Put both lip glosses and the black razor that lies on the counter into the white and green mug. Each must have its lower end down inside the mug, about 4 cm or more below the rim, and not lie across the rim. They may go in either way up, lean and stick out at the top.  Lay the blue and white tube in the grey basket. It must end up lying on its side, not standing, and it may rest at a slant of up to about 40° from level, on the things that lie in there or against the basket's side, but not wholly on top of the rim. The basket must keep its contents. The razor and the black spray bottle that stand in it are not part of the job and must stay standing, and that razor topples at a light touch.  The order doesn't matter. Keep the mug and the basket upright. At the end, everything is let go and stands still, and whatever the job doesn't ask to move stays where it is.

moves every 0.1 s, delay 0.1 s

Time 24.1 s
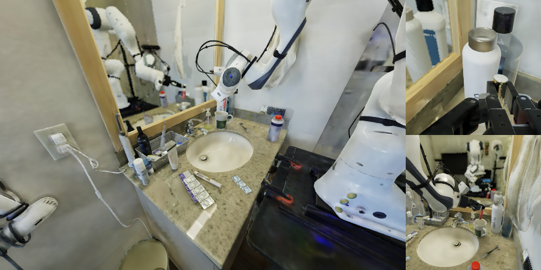C530 R534548473509538592599501490016e585442351

R487510510498495500490
R488508507498495500490
R489509506498495500490
R490509506498496500490
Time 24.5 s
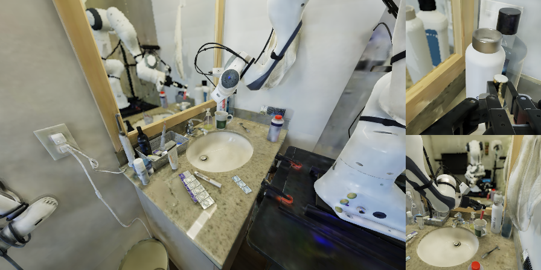C530 R532548474508538592600500491016e583443353

R492509506498496500490
R493507504
R495504502
R497502500
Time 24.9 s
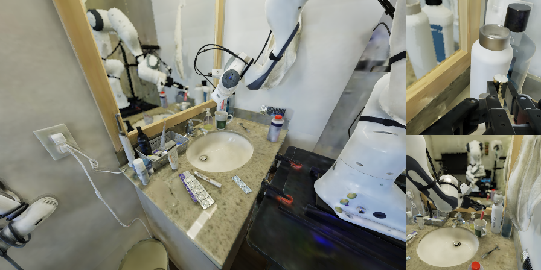C530 R531551476506540592600499494016e582444354

R498500499
R499499498
R500498498
R500498498
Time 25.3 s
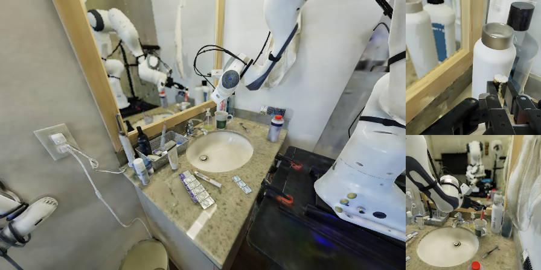C530 R530551476505540592600499495016e582445354

R500498498
R501498499
R501499499
R502499499
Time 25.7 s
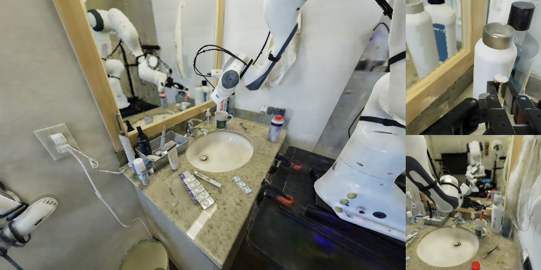C530 R530551476505539592600500495016e581445354

R502499499
R501499499
R501499499
R501499499
R501503498
R501508498
R501521497
R501533496
R501544496
R500550497
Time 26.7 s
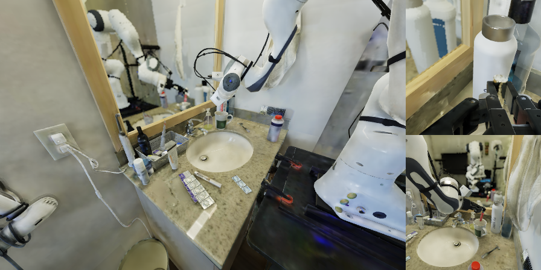C530 R531557474504540591600500495016e579446356

R499550498
R497548498
R495541500
R494534502
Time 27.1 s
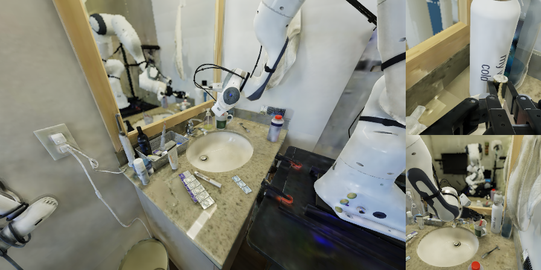C530 R532571472505541591600500495016e574451359

R493524504
R494517504
R494510504
R495507504
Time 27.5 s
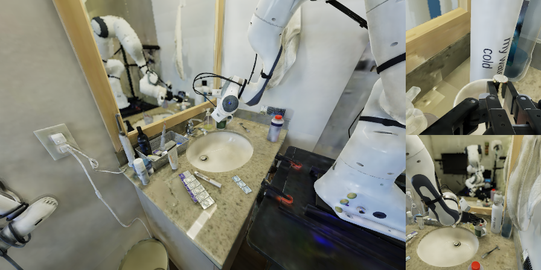C530 R532576472505541591600500495016e571454361

R495505504
R495505504
R496505503502501500514
R496505503502501500512
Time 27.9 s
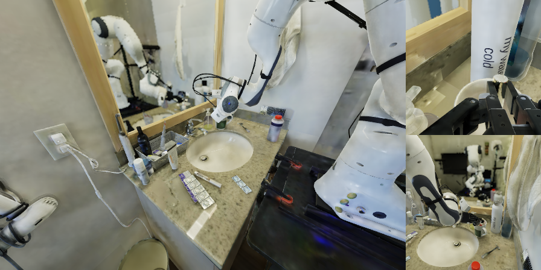C530 R531576472505540591600500495016e570455361

R497505503501501500512
R498505502
R500503502
R502501502
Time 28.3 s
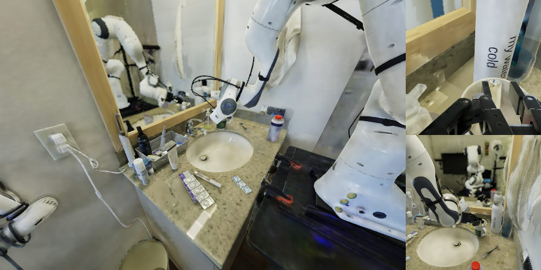C530 R530577472505539592600500495028e569456362

R503500501
R503499500
R502500499
R501500498
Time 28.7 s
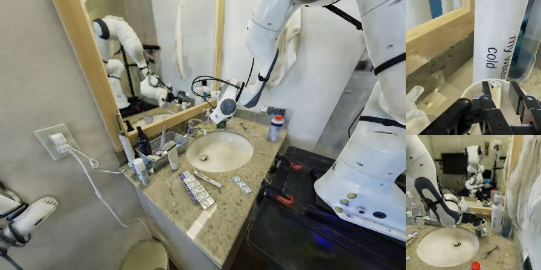C530 R530577473505539592600500494028e569456363

R500500498
R501499498
R501499498
hold
hold
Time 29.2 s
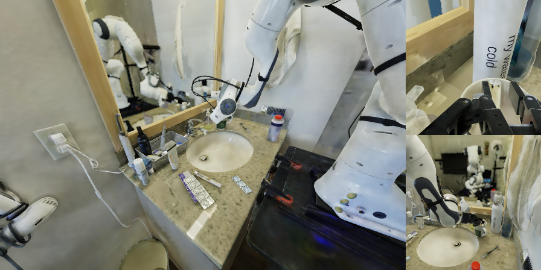C530 R530578473506539592600500494028e569456363

hold
hold
hold
hold
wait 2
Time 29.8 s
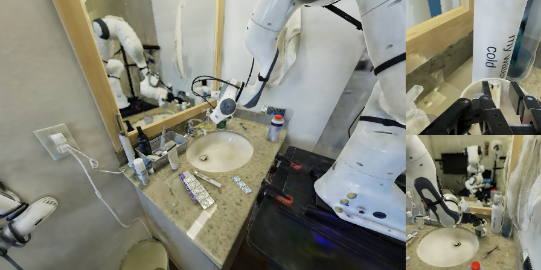C530 R530578473506539592600500494028e569456363

hold
hold
hold
hold
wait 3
